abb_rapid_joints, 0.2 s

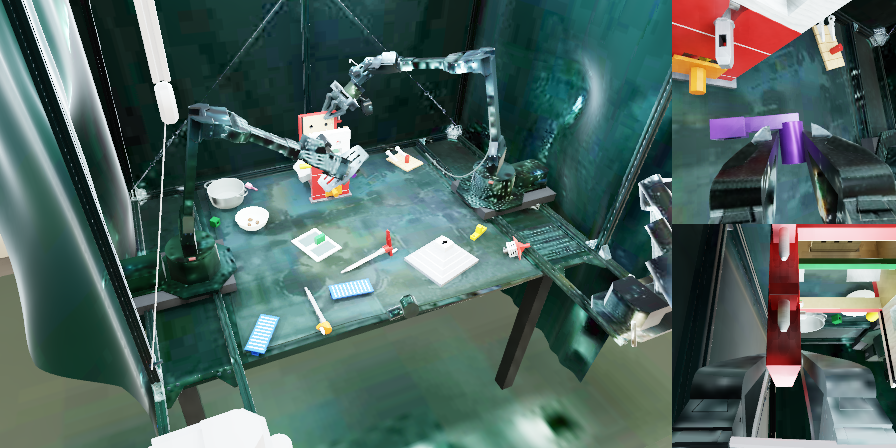R joints -50 15 -3 42 50 115, 339 -37 231, 5 71 -71, -100 7 0, 18. L joints -3 14 18 71 44 -154, 100 -25 157, 62 -54 -57, -6 -76 65, 16. Camera -1021 484 936, 73 -30 -62, -38 -93 0
T_ROB_R: MoveAbsJ [-50.4,15.1,-3.4,42.3,50.3,114.5], vmax, fine, tool0;
T_ROB_R: g_MoveTo 18.1;
T_ROB_L: MoveAbsJ [-3.0,13.8,18.0,70.6,43.8,-153.5], vmax, fine, tool0;
T_ROB_L: g_MoveTo 16.5;

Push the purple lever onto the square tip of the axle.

T_ROB_R: MoveAbsJ [-48.6,14.3,-2.5,42.5,51.2,114.2], vmax, fine, tool0;
T_ROB_R: g_MoveTo 0.0;
T_ROB_L: g_MoveTo 0.0;
